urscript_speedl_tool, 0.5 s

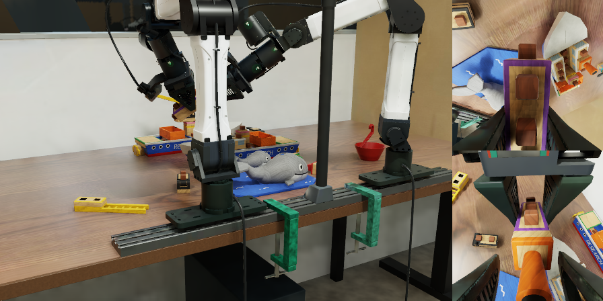R -30 148 1187, -80 59 11, -10 -30 95, 54. L -91 171 1192, 35 88 32, -9 -31 95, 31. Camera 379, 0 24 97, 100 0 0

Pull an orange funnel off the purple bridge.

speedl(in_tool([0.002, 0.001, 0.003, 0.00, 0.00, 0.00]), a=5) # right
rq_move(112) # right
speedl(in_tool([0.000, 0.000, 0.000, 0.00, 0.00, 0.00]), a=5) # left
rq_move(204) # left
